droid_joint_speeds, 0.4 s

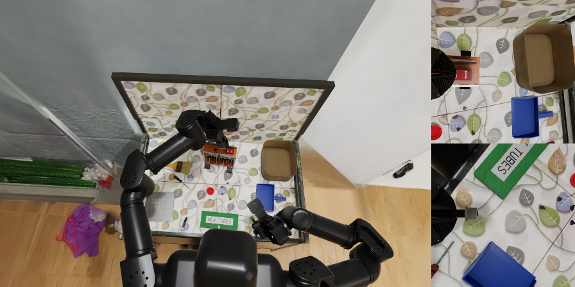R joints -44 -67 57 -147 -143 53 -81, 225 -151 112, 20 15 -97, 59 -81 0, 10. L joints -92 22 -81 -74 21 43 -77, 552 6 229, -6 -42 -91, -99 14 0, 0. Camera 51 26 1262, 44 2 -90, 5 -100 0

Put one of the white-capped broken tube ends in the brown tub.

[0.01, -0.12, -0.15, 0.06, 0.20, 0.17, 0.37, 1.00, 0.08, 0.25, 0.10, -0.30, 0.12, 0.15, 0.14, 0.57]
